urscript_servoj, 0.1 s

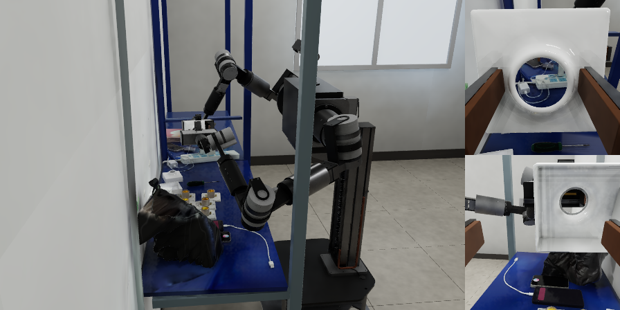R joints -145 -115 -105 107 109 122 -154, 466 -55 307, -10 98 17, 99 10 0, 73. L joints 12 61 146 104 71 40 20, 492 48 324, 8 -99 -12, -100 -8 0, 45. Camera 526 1773 847, -10 -93 -34, -99 11 0
servoj([-2.5241, -2.0002, -1.8389, 1.8645, 1.9106, 2.1276, -2.6932]) # right
rq_move(2) # right
servoj([0.2031, 1.0689, 2.5401, 1.8083, 1.2401, 0.6920, 0.3509]) # left
rq_move(100) # left

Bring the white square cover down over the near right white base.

rq_move(0) # right
servoj([0.0800, 1.0292, 2.5757, 1.8543, 1.2542, 0.8625, 0.2323]) # left
rq_move(255) # left
